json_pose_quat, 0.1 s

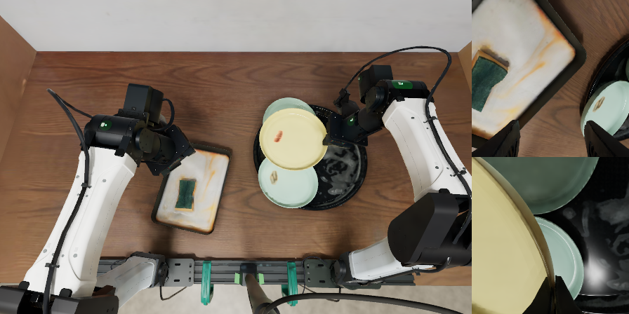R 337 -208 148, 4 30 -95, -11 -95 -30, 3. L 276 163 200, 20 -30 -93, 54 -76 36, 45. Camera 65 35 786, 34 0 -94, 1 -100 0
{"right": {"position": [0.337, -0.208, 0.148], "rotation": [0.153, -0.987, 0.056, -0.013], "gripper": 0.003}, "left": {"position": [0.276, 0.163, 0.200], "rotation": [0.174, 0.938, 0.296, 0.049], "gripper": 0.045}}

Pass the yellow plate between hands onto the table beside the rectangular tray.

{"right": {"position": [0.333, -0.167, 0.150], "rotation": [0.174, -0.982, 0.074, -0.005], "gripper": 0.000}, "left": {"position": [0.276, 0.164, 0.199], "rotation": [0.174, 0.938, 0.295, 0.050], "gripper": 0.044}}
